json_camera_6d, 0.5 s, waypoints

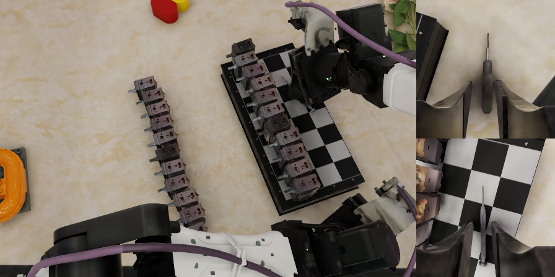R 170 -96 793, -44 -15 89, 83 -46 33, 25. L 249 158 722, 63 -18 76, 60 73 -32, 32. Camera 752, -3 -40 -92
{"right": {"position": [0.170, -0.096, 0.793], "rotation": [-0.354, -0.878, -0.324, 0.826, -0.455, 0.333], "gripper": 0.025}, "left": {"position": [0.249, 0.158, 0.722], "rotation": [0.494, -0.658, -0.569, 0.601, 0.731, -0.323], "gripper": 0.032}}

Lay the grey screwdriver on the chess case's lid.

{"right": {"position": [0.180, -0.108, 0.746], "rotation": [-0.347, -0.891, -0.292, 0.838, -0.435, 0.329], "gripper": 0.030}, "left": {"position": [0.229, 0.149, 0.675], "rotation": [0.499, -0.656, -0.566, 0.602, 0.732, -0.319], "gripper": 0.032}}
